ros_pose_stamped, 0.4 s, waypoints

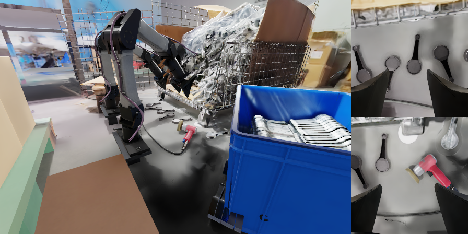R 339 -90 231, 61 0 -79, -5 -100 -4, 87. L 381 237 199, 64 -6 -77, -12 -99 -3, 62. Camera -128 -780 438, 47 79 -39, 86 -51 0
right_pose: {position: {x: 0.3395, y: -0.0899, z: 0.2307}, orientation: {x: -0.946, y: 0.033, z: -0.322, w: 0.012}}
right_gripper: {position: 0.0870}
left_pose: {position: {x: 0.3806, y: 0.2373, z: 0.1986}, orientation: {x: 0.938, y: -0.064, z: 0.342, w: 0.007}}
left_gripper: {position: 0.0624}

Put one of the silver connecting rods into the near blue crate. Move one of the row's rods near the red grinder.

right_pose: {position: {x: 0.3756, y: 0.0178, z: 0.0920}, orientation: {x: -0.919, y: 0.121, z: -0.375, w: -0.007}}
left_pose: {position: {x: 0.4161, y: 0.2178, z: 0.0675}, orientation: {x: 0.928, y: -0.112, z: 0.354, w: 0.026}}
left_gripper: {position: 0.0537}
